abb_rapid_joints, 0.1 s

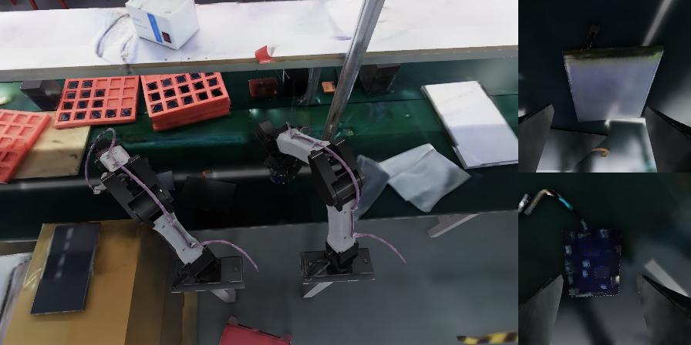R joints 28 112 76 -52 20 72, 324 -61 27, 20 -27 -94, -70 -71 6, 72. L joints 40 113 80 -51 3 -63, 311 410 37, 12 3 -99, 97 22 12, 86. Camera -173 44 943, 49 -2 -87, -6 -100 -1
T_ROB_R: MoveAbsJ [28.3,111.8,76.5,-51.8,19.5,71.6], vmax, fine, tool0;
T_ROB_R: g_MoveTo 71.7;
T_ROB_L: MoveAbsJ [39.7,113.0,79.6,-50.6,3.0,-63.1], vmax, fine, tool0;
T_ROB_L: g_MoveTo 86.3;

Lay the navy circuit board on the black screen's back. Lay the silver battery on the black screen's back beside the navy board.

T_ROB_R: MoveAbsJ [27.4,109.8,76.7,-51.4,20.0,71.3], vmax, fine, tool0;
T_ROB_R: g_MoveTo 72.4;
T_ROB_L: g_MoveTo 86.5;
